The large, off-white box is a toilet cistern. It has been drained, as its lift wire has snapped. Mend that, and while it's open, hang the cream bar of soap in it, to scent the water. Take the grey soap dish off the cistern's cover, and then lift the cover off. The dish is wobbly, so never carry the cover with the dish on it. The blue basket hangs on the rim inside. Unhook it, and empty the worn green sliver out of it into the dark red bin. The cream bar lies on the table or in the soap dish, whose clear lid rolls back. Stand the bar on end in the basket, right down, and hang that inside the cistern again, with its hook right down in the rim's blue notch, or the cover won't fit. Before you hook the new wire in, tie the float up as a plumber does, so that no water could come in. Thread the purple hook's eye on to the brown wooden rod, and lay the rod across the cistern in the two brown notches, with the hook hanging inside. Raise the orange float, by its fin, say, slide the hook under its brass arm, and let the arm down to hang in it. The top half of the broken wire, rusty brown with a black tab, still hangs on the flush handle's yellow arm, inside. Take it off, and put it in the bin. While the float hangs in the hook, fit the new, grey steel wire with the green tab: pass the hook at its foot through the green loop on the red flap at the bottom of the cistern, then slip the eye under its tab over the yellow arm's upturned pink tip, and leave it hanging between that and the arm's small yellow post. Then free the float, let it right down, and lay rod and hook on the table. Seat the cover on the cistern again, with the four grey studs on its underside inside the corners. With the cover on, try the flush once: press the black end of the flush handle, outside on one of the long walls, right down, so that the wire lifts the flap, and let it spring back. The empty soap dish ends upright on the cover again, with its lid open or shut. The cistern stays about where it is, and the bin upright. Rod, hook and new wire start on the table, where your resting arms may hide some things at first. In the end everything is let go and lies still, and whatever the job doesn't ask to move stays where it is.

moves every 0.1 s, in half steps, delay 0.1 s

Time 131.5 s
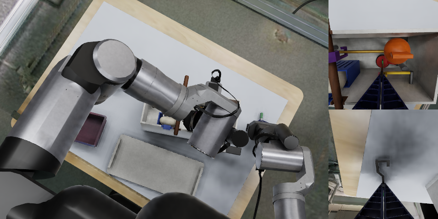C579 R578781299506592539401500515004e566684209 L529753292504598521598500482005e472652298

R502436506 L502482499
R492438501505488502497 L496490501
R481434496506478504497 L485496501
R489454498505486502497 L487500501
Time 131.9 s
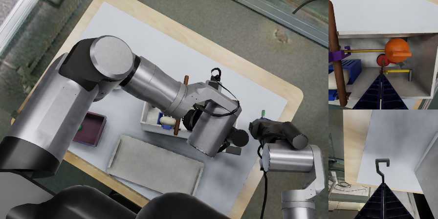C579 R576768299502591540400498509004e570684203 L528751292504598521598500482005e471651299

R482460498505482502497 L485502501
R474452493507474506497 L484500502
R481452495508474503497 L488470502
R483464494506478504497 L497442499
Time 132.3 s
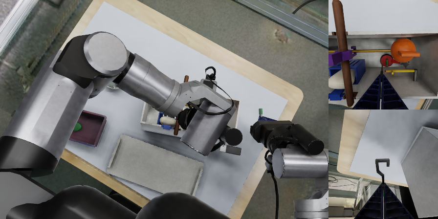C579 R571757298491589545401494491004e576682198 L524749293503598521598501482005e469649301

R483470494506480504497 L506426500
R492482497503488501497 L503454497e488486509
R490482497503488503496 L502454499e488488509
R483474496506482504497e506496493 L499442496
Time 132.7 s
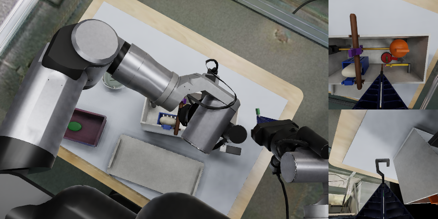C579 R568753297484588545402492481004e579680196 L524738293503598521598500482005e467644303

R486470497505482502497e508496493 L504426500
R491482499503490503497 L504456499
R491482499503486503497 L479468502502496499496
R484474498506480504497 L449464502504490500496
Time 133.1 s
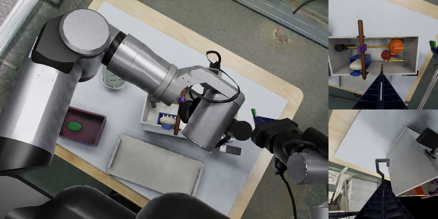C579 R564748296475585546406490468004e581679194 L523727293503598521599500484005e464638306

R488474496505482502497 L450462504506492500496
R488476496505482502497 L447478501506492500496
R484476498506482504497 L438490505506490500496e450504509
R486476497506482504496 L427498504507488502496e445508508
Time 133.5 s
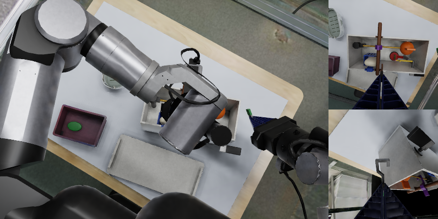C579 R560743295467583545411489456004e583678194 L512721294502597526600501491005e457635308

R495488498503488501497 L456498497503492501496
R496488500503488501497 L456502497503494501496
R486482497506484504496 L439504502506490500496
R486480497506482504497 L425508501507488502496
